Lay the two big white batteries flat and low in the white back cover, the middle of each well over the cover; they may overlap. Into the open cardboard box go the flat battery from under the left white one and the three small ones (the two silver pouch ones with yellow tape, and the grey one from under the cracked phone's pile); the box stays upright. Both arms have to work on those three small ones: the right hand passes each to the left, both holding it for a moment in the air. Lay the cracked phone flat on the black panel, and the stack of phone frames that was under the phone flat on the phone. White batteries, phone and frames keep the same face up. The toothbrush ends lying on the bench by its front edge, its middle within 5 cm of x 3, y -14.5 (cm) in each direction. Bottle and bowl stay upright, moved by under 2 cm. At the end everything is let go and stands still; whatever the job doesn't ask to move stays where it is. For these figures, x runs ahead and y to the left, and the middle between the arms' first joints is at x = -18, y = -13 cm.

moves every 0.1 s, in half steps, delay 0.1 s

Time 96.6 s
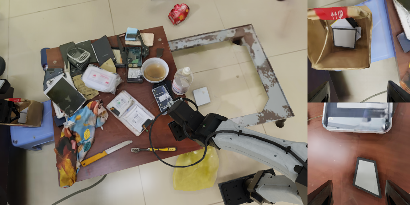C571 R528689291483594529587501549056 L384661291498599510600502497061

R511538511496504494500
R512530509496504494500
R514526503494504493500
R514524501495504491500
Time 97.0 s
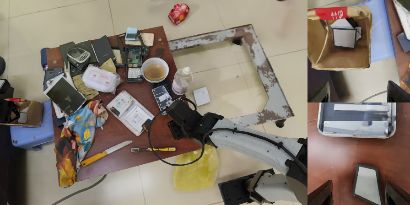C571 R528691293482594530587501549056 L384661291498599510600502497061

R514524501494502493500
R514522501494502493500
R514522501494504493500
R511518500496502494500
R506510500
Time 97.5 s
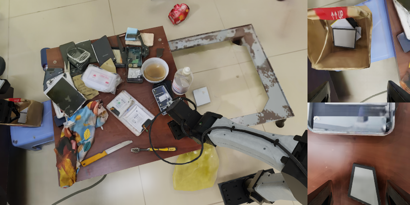C571 R529693293485595528588500548056 L384661291498599510600502497061

R504504501
hold
hold
hold
R500500500500500500462 L526500500501500492500
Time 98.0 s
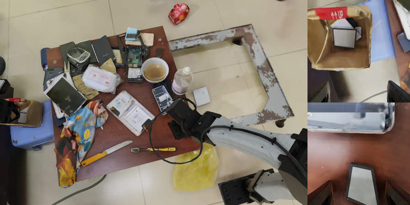C571 R529694293485595527588500548056 L384661291498599510600502497061

R502500501500500500462 L552500499502500484500
R502500501501500498482 L595500499504500469475
R502500501501500498486 L629498501504500458475
R502498501500500500482 L647496503503500449488
